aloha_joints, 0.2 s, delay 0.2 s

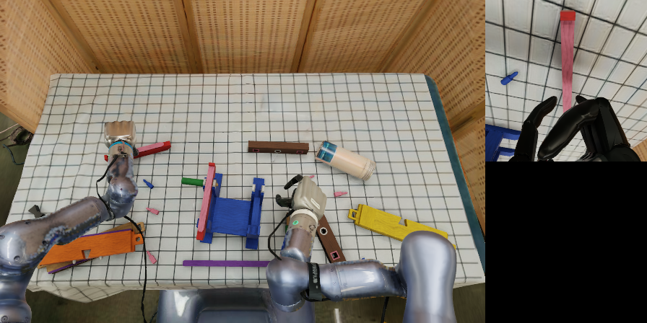R joints 57 -102 38 -110 9 107 -35, 410 -128 126, 44 71 -56, 76 -62 -19, 27, tips -22 99 109, -40 123 135, -40 85 90, -52 87 72, -66 87 59. L joints -67 -97 -14 -48 -13 43 68, 568 306 69, 8 -25 -97, 96 29 1, 27, tips 16 96 110, 39 120 136, 33 85 81, 45 87 64, 61 89 53. Camera 204 -32 850, 37 1 -93, 1 -100 -1
[-1.167, -1.693, -0.253, -0.839, -0.227, 0.749, 1.194, 0.26, 0.016, 0.096, 0.110, 0.039, 0.120, 0.136, 0.033, 0.085, 0.081, 0.045, 0.087, 0.064, 0.061, 0.089, 0.053, 0.992, -1.785, 0.669, -1.912, 0.154, 1.867, -0.609, 0.26, -0.022, 0.099, 0.109, -0.040, 0.123, 0.135, -0.040, 0.085, 0.090, -0.052, 0.087, 0.072, -0.066, 0.087, 0.059]

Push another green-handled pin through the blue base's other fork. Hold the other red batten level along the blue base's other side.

[-1.167, -1.693, -0.253, -0.839, -0.227, 0.749, 1.194, 0.32, 0.015, 0.096, 0.109, 0.039, 0.120, 0.136, 0.033, 0.085, 0.081, 0.045, 0.087, 0.064, 0.061, 0.089, 0.053, 1.057, -1.998, 0.799, -1.734, 0.287, 2.116, -0.549, 0.32, -0.021, 0.100, 0.108, -0.040, 0.123, 0.135, -0.040, 0.085, 0.090, -0.052, 0.087, 0.072, -0.066, 0.087, 0.059]
